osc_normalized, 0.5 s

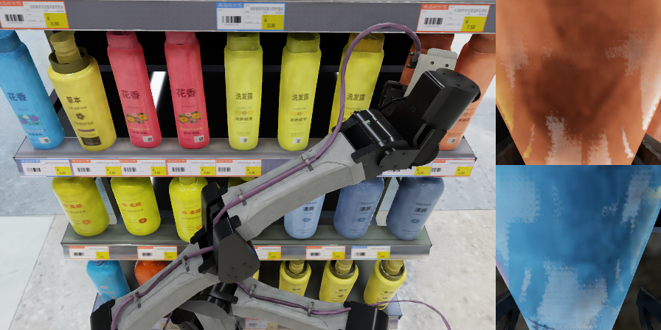R 286 113 -200, 97 11 -22, 11 -99 2, 82. L 319 -301 410, 93 -33 -17, -33 -94 0, 59. Camera -247 -8 810, 69 -1 -72, 0 -100 1

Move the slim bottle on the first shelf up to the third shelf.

[0.001, 0.004, 0.004, -0.006, 0.002, 0.001, -0.82, -0.004, -0.001, 0.002, 0.000, 0.000, 0.000, 0.58]
